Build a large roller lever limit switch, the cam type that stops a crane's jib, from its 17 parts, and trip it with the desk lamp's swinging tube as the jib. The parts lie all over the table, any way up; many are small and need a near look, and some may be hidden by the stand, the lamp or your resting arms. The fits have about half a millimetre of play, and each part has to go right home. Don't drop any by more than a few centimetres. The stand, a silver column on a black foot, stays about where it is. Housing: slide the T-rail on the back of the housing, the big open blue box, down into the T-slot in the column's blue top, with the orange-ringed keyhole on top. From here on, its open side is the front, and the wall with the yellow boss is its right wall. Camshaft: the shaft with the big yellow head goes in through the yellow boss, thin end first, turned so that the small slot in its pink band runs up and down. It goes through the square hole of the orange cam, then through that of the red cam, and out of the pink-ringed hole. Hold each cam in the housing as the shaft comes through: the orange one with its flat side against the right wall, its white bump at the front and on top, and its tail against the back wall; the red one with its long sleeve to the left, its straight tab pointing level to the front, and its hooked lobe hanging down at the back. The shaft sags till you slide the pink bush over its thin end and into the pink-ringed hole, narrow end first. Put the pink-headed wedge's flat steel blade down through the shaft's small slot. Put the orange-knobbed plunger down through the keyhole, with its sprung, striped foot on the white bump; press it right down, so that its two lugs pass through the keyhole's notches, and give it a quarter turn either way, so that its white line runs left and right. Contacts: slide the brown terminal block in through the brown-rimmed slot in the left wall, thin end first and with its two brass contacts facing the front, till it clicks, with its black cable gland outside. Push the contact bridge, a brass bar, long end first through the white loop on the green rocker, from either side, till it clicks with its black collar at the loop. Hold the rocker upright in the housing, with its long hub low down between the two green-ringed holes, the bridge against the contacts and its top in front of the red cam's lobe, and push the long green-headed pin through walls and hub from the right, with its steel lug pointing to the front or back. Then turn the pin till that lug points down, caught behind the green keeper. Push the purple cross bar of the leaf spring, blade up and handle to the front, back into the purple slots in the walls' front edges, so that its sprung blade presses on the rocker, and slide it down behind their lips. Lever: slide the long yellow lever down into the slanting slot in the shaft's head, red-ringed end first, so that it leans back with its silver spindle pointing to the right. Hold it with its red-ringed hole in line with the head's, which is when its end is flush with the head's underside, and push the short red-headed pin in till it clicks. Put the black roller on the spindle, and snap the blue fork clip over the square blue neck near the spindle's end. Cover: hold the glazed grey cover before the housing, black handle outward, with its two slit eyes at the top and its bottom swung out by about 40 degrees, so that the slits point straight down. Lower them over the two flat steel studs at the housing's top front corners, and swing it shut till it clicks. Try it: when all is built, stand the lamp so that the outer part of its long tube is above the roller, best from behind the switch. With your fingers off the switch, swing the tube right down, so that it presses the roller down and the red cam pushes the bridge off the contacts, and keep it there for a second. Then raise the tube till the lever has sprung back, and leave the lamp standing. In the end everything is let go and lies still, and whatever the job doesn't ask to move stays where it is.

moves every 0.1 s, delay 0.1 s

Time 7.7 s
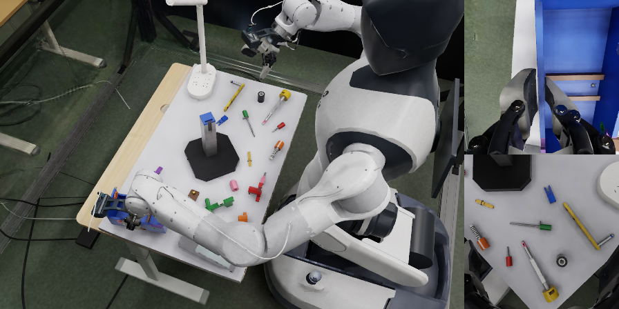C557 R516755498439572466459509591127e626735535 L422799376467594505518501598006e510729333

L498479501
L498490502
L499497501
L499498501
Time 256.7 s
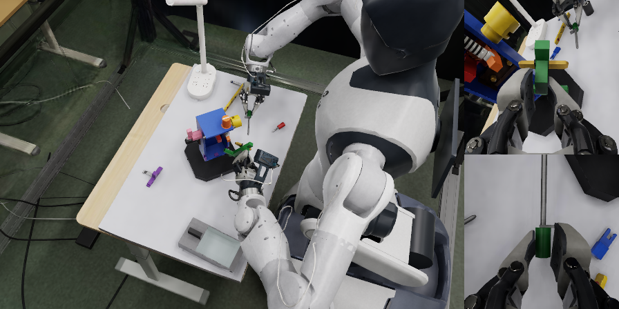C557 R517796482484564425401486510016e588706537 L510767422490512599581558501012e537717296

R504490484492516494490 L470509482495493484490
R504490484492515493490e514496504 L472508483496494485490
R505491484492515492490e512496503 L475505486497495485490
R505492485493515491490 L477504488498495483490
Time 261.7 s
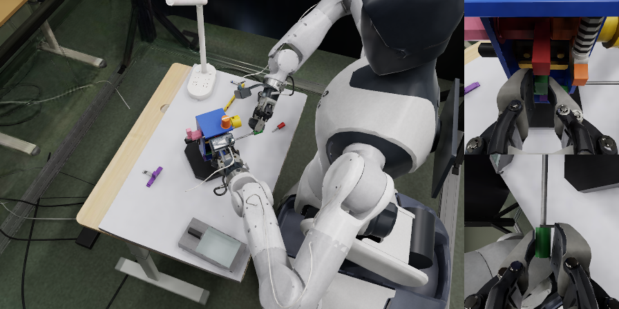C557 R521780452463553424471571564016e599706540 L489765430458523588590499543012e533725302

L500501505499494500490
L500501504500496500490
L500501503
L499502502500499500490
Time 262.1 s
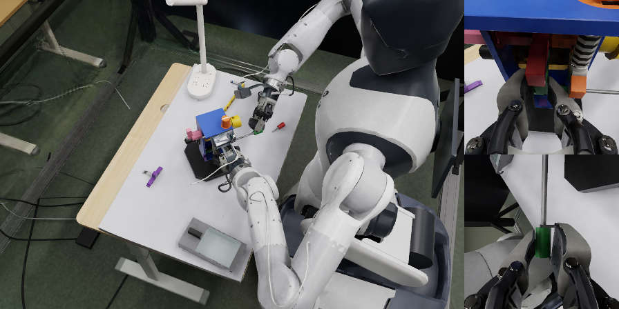C557 R521780452463553424471571564016e599706540 L488765432452523585587499549012e532728304

L499502502
L500502501
hold
hold
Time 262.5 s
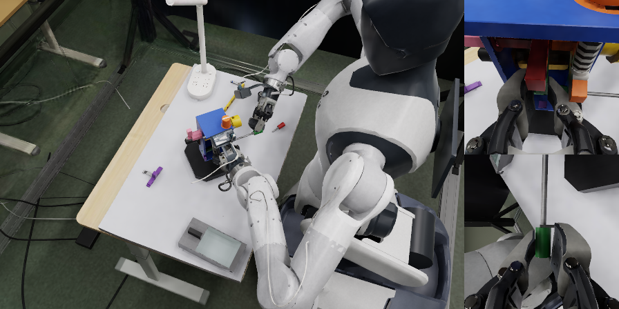C557 R521780452463553424471571564016e599706540 L488766433452523585587499550012e532729304

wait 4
L499500501499501500490
L498499503499503500490
L498499502
L498499500
hold
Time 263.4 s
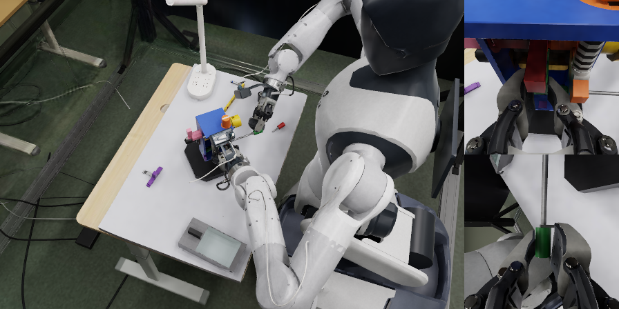C557 R521780452463553424471571564016e598706540 L488766433454524585588500547012e531729305

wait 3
R497500499
R495500498499500501490
R497500498
hold
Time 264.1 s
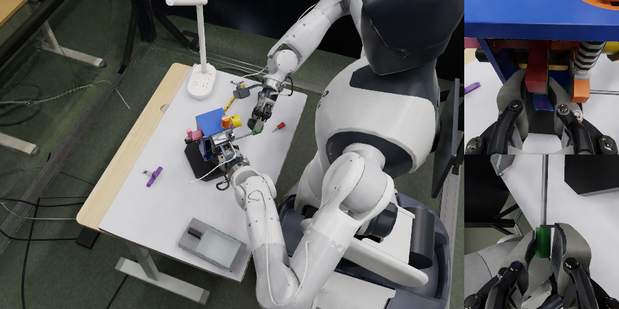C557 R520780451463552423471572563016e598706540 L488766433454524586588500547012e531728305

hold
hold
hold
R500499499
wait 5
R499499500499500501490
hold
hold
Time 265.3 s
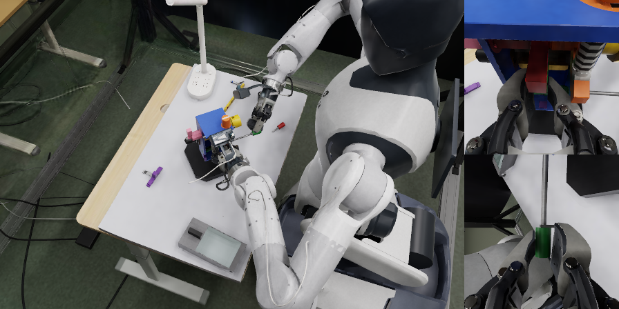C557 R520780451463551423470572562016e597706540 L488766433454524586588500547012e531728305

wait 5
R499500499
R498500499
R498500498
R498500498
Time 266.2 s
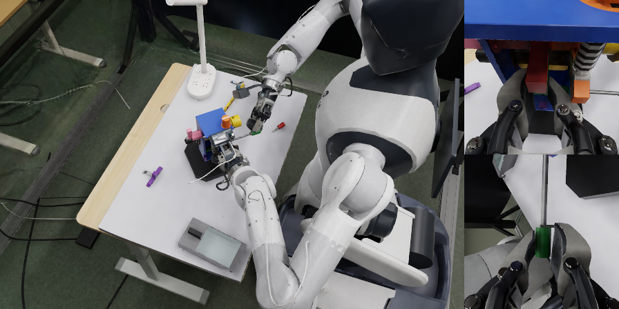C557 R519780451462551423470572562016e597706540 L488766433454524586588500547012e531728305

R497501498
R497501499
R497500499
R497500498
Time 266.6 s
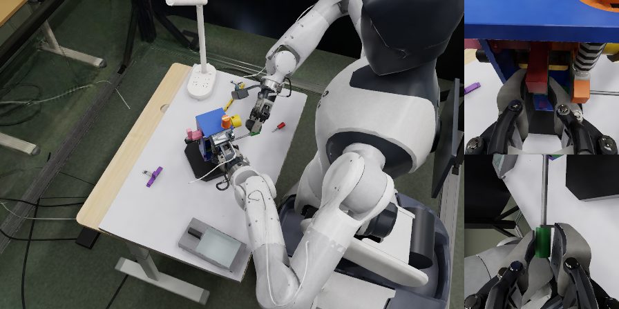C557 R518780450462551423470572562016e596706539 L488766433454524586588500547012e531728305

R497500498
R497500498
R497500499
R497500499
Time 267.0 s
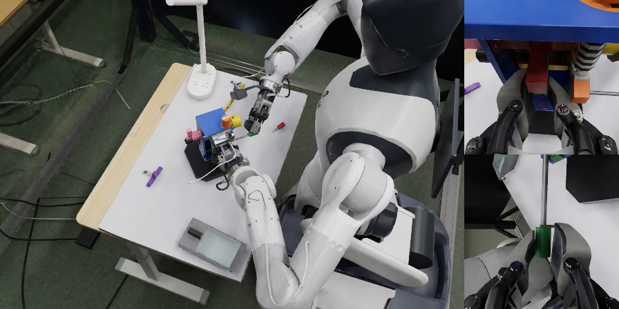C557 R517780450462551423470572562016e594706539 L488766433454524586588500547012e531728305

R497500498
R497500498
R498500498
hold
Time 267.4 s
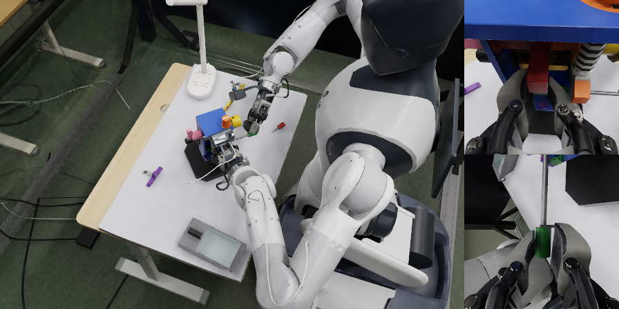C557 R516780449462551423470572562016e593706539 L488766433454524586588500547012e531728305

hold
hold
L500500501500500500508
hold
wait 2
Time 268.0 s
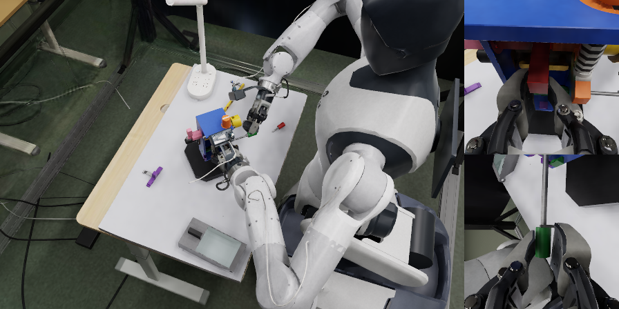C557 R516780449462551423470572563016e593706538 L488766433454524585588500548013e531728305

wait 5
R496500499500500500505
R493500497
R491500497
R490500497
R489500497
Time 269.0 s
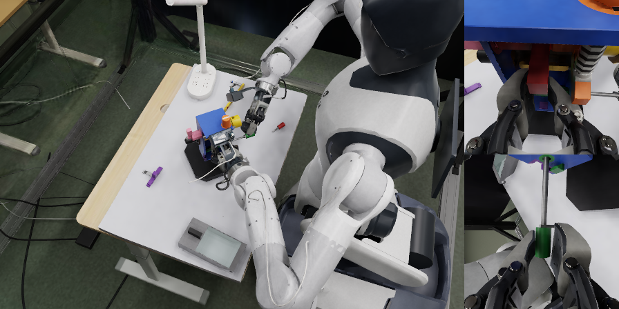C557 R514780448463551423470572562016e590706538 L488766433454524585588500548013e531728305

R489500497
R488499497
R487498497 L502500500
R485497498 L504500501
